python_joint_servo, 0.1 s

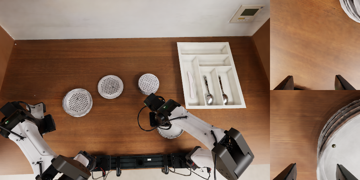R joints 40 86 50 -53 0 39, 186 -91 75, 1 1 -100, 1 -100 -1, 40. L joints 48 74 60 -68 4 27, 164 414 155, 12 3 -99, 36 -93 1, 41. Camera 35 45 931, 36 -3 -93, -3 -100 2
right.servo_j([0.701, 1.504, 0.879, -0.922, 0.007, 0.681])
right.gripper.move(0.040)
left.servo_j([0.829, 1.285, 1.045, -1.195, 0.072, 0.472])
left.gripper.move(0.041)

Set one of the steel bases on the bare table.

right.servo_j([0.697, 1.524, 0.829, -0.885, 0.000, 0.677])
